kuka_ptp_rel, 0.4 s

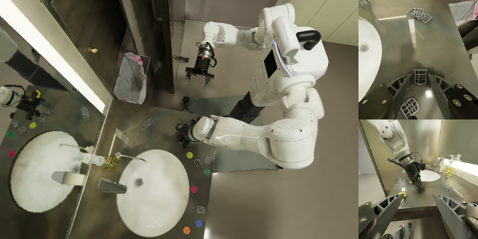R joints -101 -68 97 -128 10 33 68, 353 -16 142, 35 90 -26, 93 -37 0, 58. L joints 131 57 -101 -117 -133 11 9, 445 181 16, 38 -19 -90, -42 -91 2, 40. Camera 479 437 1071, -3 -31 -95, -100 10 0

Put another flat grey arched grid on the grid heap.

R: GRIP(58.1)
L: PTP_REL {A1 0.69, A2 0.19, A3 -0.06, A4 0.21, A5 0.14, A6 -0.41, A7 0.15}
L: GRIP(40.9)
